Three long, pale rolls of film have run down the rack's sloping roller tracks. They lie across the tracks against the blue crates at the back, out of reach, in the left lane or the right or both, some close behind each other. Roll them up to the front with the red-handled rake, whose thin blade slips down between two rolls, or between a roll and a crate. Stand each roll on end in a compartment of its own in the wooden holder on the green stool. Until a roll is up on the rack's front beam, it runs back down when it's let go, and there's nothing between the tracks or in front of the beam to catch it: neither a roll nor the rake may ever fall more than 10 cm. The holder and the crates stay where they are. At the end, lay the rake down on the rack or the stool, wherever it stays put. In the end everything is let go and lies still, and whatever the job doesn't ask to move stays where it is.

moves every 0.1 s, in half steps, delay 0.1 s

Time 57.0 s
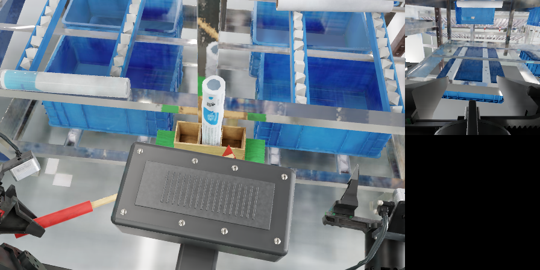C565 R568642302520506598402504520081 L432672288571563470457573553020

L570518536505488493490
L544512528503490495490
R495506505497498507500 L546512528505488495490
R489510508494496513500 L559514528507488493490
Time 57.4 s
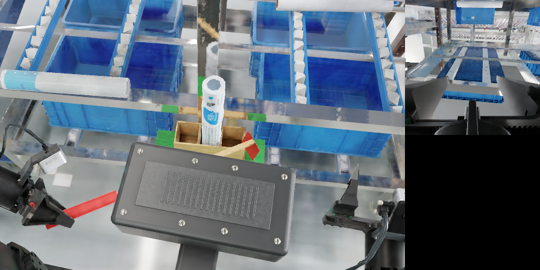C565 R568642302520508598402504520081 L442675292575561475457574553020

R487510510494496517500 L574514534508486489490
R493500507498498512500 L547508530507486493490
R487504510496496517494 L547508530507486493490
R482508513493494523494 L559512530507486491490
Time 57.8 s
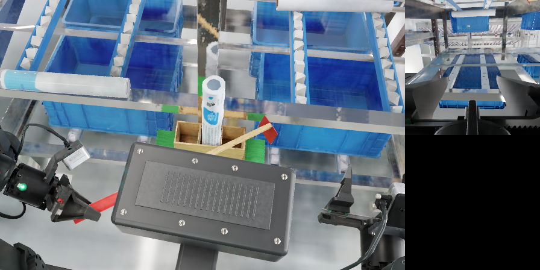C565 R565645304516515598402496517078 L453677296578559481458573553020

R478512515492494525500 L567514531506486489490
R470514518490494532494 L568514535505482491490
R465520523487492538494 L570516538505482491490
R463522525486494540491 L568514539505482491490
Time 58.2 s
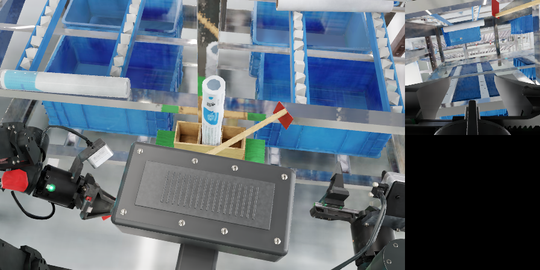C565 R560650307508527596403479514071 L466681299582556487458574552020

R459520526486492540493 L564510539503482492490
R457520526486492542491 L562506538503482492490
R455520527484494543493 L560502536503482492490
R452522529484494543491 L557498534503480493490
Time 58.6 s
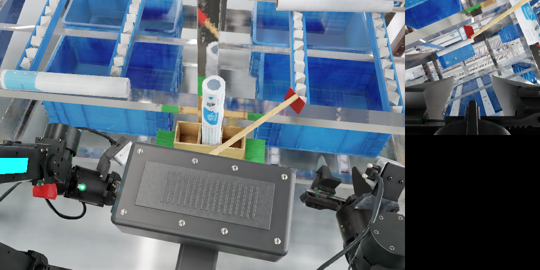C565 R551657312494540591412454514058 L478684302584554494455576547020

R450524529484496541494 L557496534503480493490
R446526532484496541491 L560496536503476495490
R446524534484496541493 L562494538503474495490
R443526539483496539500 L569490543505470495490
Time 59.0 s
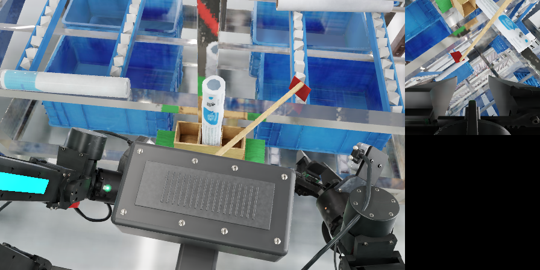C565 R542664318480549585426436520048 L489685305584553503450577540020

R441528541483498539500 L573488546507466495490
R458518530488500528500 L554486539507472493490
R460518532491500522500 L551482547507472491490
R453526541491498520500 L560484554507470493490
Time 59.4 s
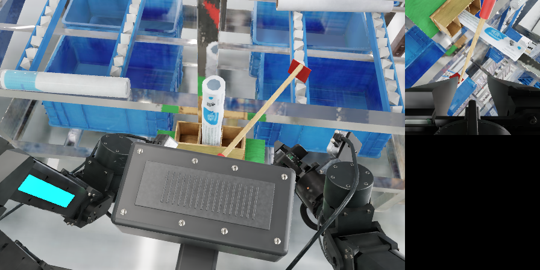C565 R534668323472552580436427525048 L497686309583554514445577533020

R449532542489498522500 L567482555509470491490
R466518529494500515500 L545480546509476491490
R473514524497500508500 L533480546507484491490
R475516526 L529480546507490493490
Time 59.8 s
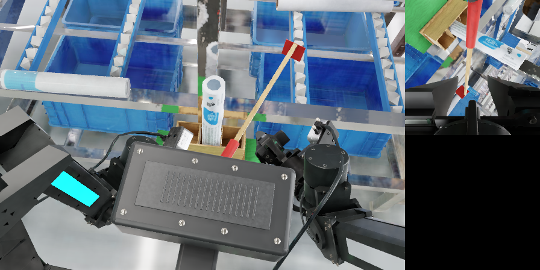C565 R527672330465553577443423528048 L506685315582552524442577528020

R477518525 L527482545507492493490
R483516523500502502500 L521486535507492495490
R488512518 L518488530505492495490
R492512513 L514486530505494495490
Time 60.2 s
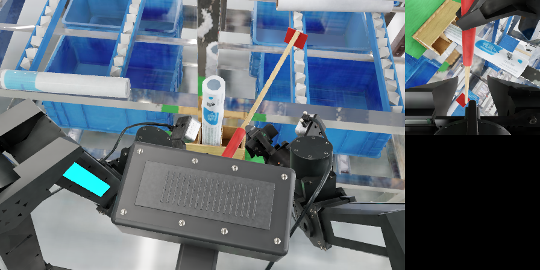C565 R523675334464553577444422528048 L510685320581552527442577527020

R492510511 L514486526505494495490
R492512511498502500500 L516486524505496495490
R492510511 L514488524507496495490
R494512511 L514486526507494493490
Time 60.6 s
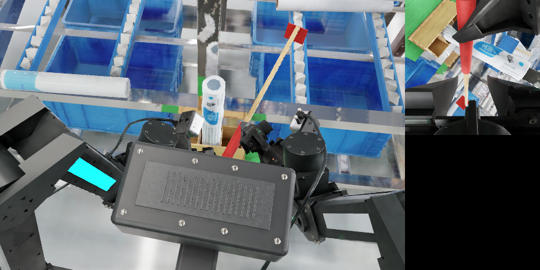C565 R521677336464553577445421528048 L512685323581552528442577526020

R497510507 L511486521507496493490
R500506502 L509482519507496493490
R502504500 L508482515507496493490
R502504500 L508484513507496495490
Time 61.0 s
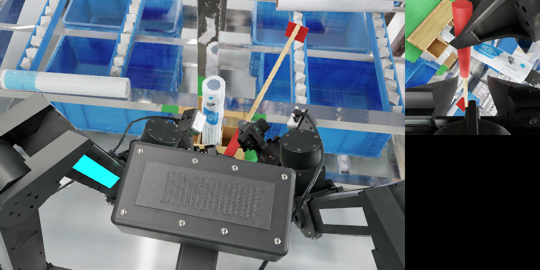C565 R521677337464553577445421528048 L512685324581552528442577526020

R500504500 L506484513507496495490
R502506500 L504484514507496495490
R500504500 L506486511505498495490
L505490507
L503496504
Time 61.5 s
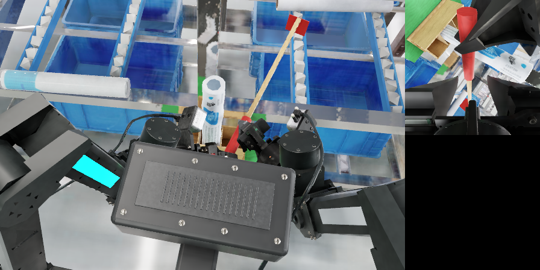C565 R521677337465553577445422529048 L513683325582549530443577527020

hold
hold
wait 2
R495510511498500500500
R493518521
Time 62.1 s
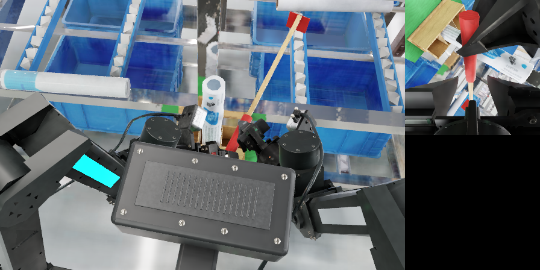C565 R520678337465554577445422529048 L513683325582549531443578527020

R491520523
R492514517498500502500
R494510515
R496510513
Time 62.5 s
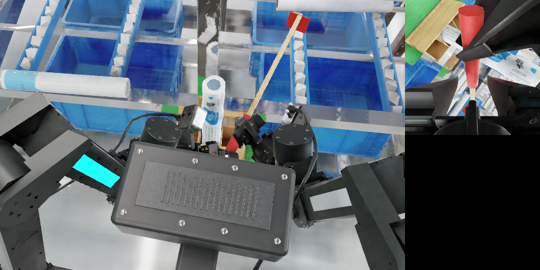C565 R519682342465554576445422530048 L513683325582549531443578527020

R495510511
R495510511
R495510511
R495508509498498500500
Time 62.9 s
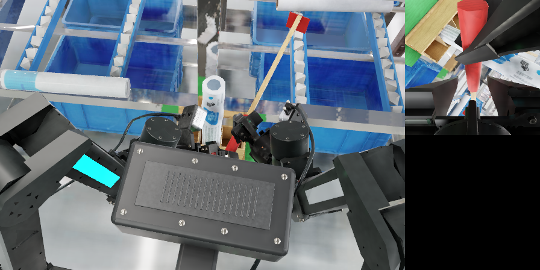C565 R518684344465554576445422531048 L513683325582549531443578527020

R497504505498498500460
R498502500498498500460
R499506496498498500466
R499504496498498500480
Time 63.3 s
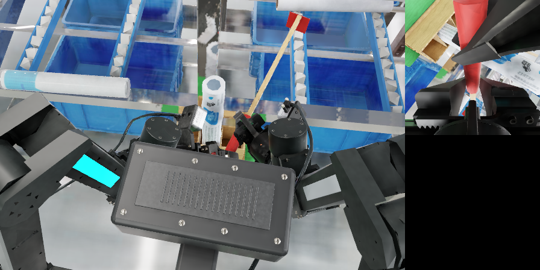C565 R518684344465554576445422531020 L513683325582549531443578527020

R499504496498498500480
R499504496498498500480
R499504496
R499504496
R497504496
R500504498
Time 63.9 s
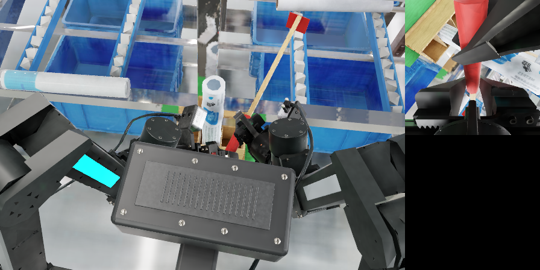C565 R518684344464555576446422530020 L513683325582549530443578527020

R500502498
hold
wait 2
L500498500502500500524
L500498500502500500524
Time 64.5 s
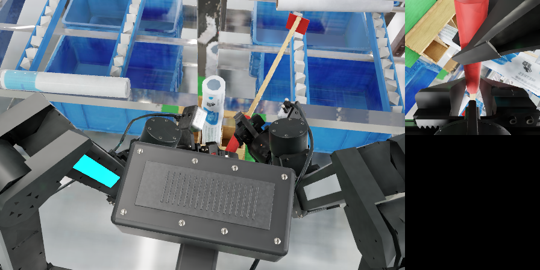C565 R518684344464555575445422531020 L513683325582549530443578527023

L500498500500500500520
R501492506 L498504498
R501492506 L498506498
R501494506 L497504496
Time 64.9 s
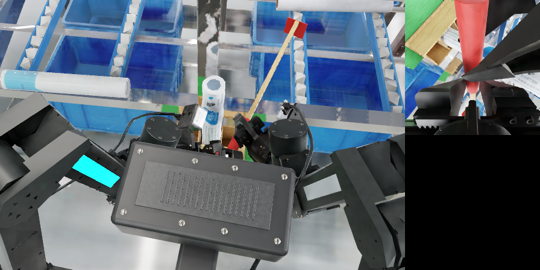C565 R518685343463556574445422532020 L513683325582549531443578528043

R501496504 L498504498
R501498504 L474490490
L453474481
L438466479502502502500
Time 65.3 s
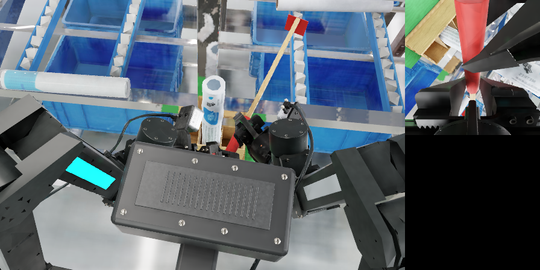C565 R518684344464555575445422531020 L509680324581549531443578527043

L436468479503504504500
L440474478503504506500
R527496506498496500490 L440482488508510517500
R554492512496490499490 L435488497514514526500
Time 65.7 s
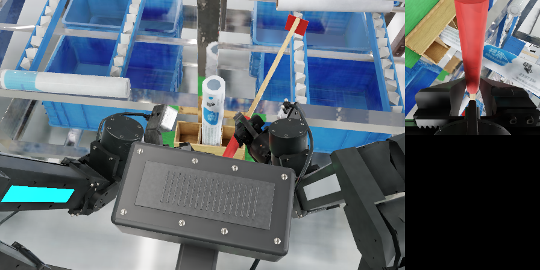C565 R521684345463556574445422531020 L495673322579552532439572533043

R573492516495486497490 L446496504514516528500
R571490514495482497490 L458504502512518527500
R566492511496478499490 L466504505512516525500
R537494503496484501490 L478502501506512515500
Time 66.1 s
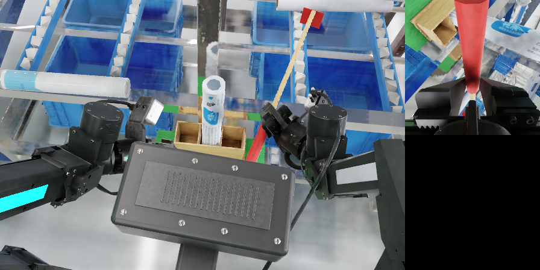C565 R534683348459558571442424528020 L488673323573561530432560542043

R539494503498484500490 L480500505508510515500
R549492505496482501490 L477500509509512519500
R572490512498482500490 L474498514511514523500
R545500502496486501490 L481500509508510515500
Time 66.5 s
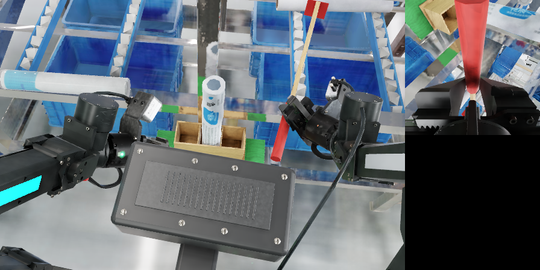C565 R547681352454559567438425524020 L484673325567568529429549551043

R538502499494484503490 L481502509506510515500
R547498505495482505490 L478500513507512519500
R568496510497484505490 L472500518509514523500
R545500502497488505490 L481502509506510515500
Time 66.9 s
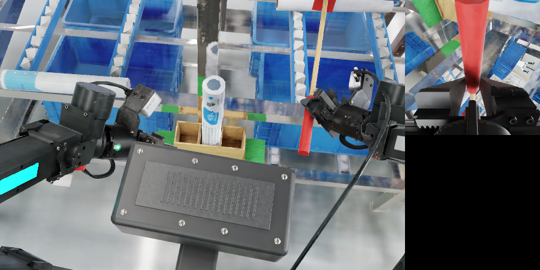C565 R558681354450560563437425520020 L480673328561574528428538558043

R538502501497486507490 L481502509506510515507
R546498508499482508490 L478500513507512519507
R564496511499482506490 L473500520509514523500
R566500513499482506490 L470502518510516525500
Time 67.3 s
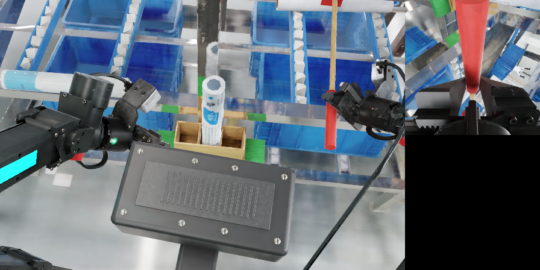C565 R568680357445559559436425515020 L476673330555579527428527564050

R559502514497482510490 L468502519508518525500
R542502510497484510490 L472500518507516523500
R541502516497486510490 L471502520508518525507
R544504526498486512490 L467502523508522529507
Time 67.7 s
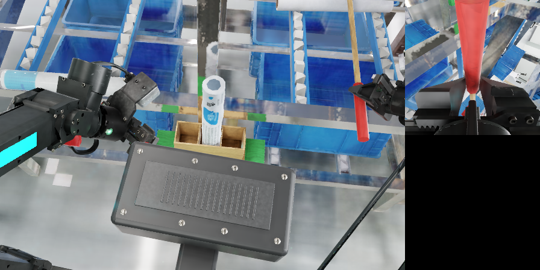C565 R581682364439558554435424509020 L470673335543586527433510574054

R527504516498490512490 L474500518505516521500
R515508518496490513490 L472502518505518523500
R519508536495492511490 L467502525506520527500
R509514547495494511490 L460502532509524533508
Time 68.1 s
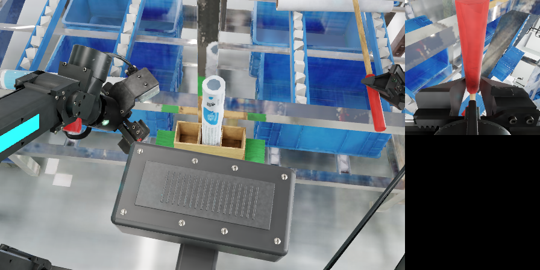C565 R588684371436558551436424507020 L464674341531591527442495581058

R497520549494496511490 L460502532507524535508
R488514528494498511490 L460502532505526536508
R484504502494498511490 L460504532505526536500
R491496493495500511490 L458504534505526534505
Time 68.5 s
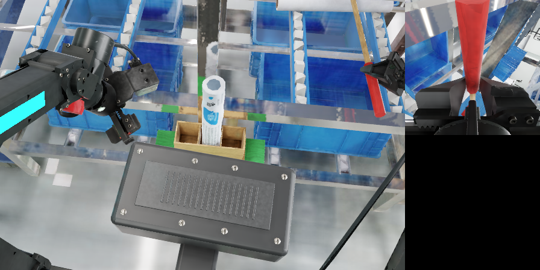C565 R588687377434558548437423507020 L458674347516595528456481588067

R495496495497500508490 L459504536505526534500
R495498495497500508490 L461506538503526534500
R493498495497500508490 L461506538503526536500
R495498495499500508490 L459508540501526536500
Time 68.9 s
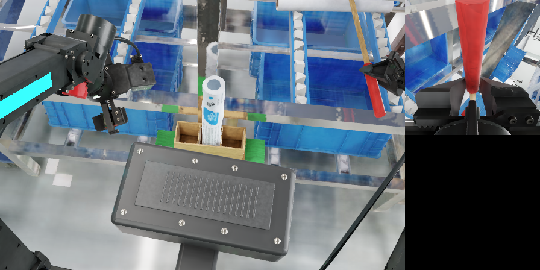C565 R588687377433557548438422507020 L450675356497595531479469593069

R498496498 L460510542501524534500
L458518548499524535500
L460520548496524531500
L473516534497516521500
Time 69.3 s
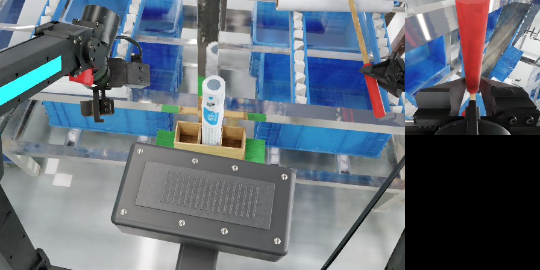C565 R587687376432556548440421508020 L443677364483593532498467594069

L481520523498510512500
L488526518499506506500
L490528518
L490522514498502502500
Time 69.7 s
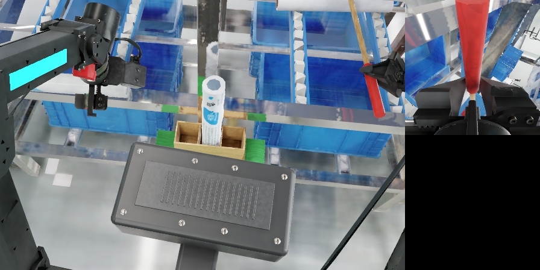C565 R587686376432556548440420507020 L440682368479592533505468595069

L494518511
L495516509
L495516509498500500500
L495516507
